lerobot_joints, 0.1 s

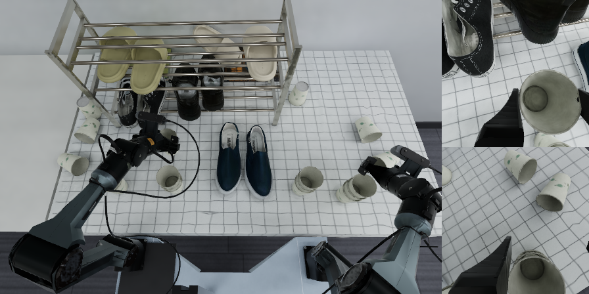R joints -43 69 -46 17 42 -18, 246 -457 163, 51 -19 -84, -50 -86 -11, 99. L joints -17 78 -51 0 31 -6, 340 203 158, 56 -15 -81, -21 -98 4, 72. Camera 1 -4 869, 41 3 -91, 4 -100 -2
{"right_j1.pos": -42.9, "right_j2.pos": 68.9, "right_j3.pos": -45.8, "right_j4.pos": 17.3, "right_j5.pos": 41.8, "right_j6.pos": -18.1, "right_grip.pos": 99, "left_j1.pos": -17.2, "left_j2.pos": 78.5, "left_j3.pos": -51.3, "left_j4.pos": -0.4, "left_j5.pos": 30.9, "left_j6.pos": -6.0, "left_grip.pos": 72}

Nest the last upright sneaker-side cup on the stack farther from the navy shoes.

{"right_j1.pos": -40.9, "right_j2.pos": 74.2, "right_j3.pos": -49.1, "right_j4.pos": 11.9, "right_j5.pos": 39.3, "right_j6.pos": -8.2, "right_grip.pos": 100, "left_j1.pos": -12.5, "left_j2.pos": 71.5, "left_j3.pos": -49.5, "left_j4.pos": 0.8, "left_j5.pos": 36.0, "left_j6.pos": -7.7, "left_grip.pos": 70}
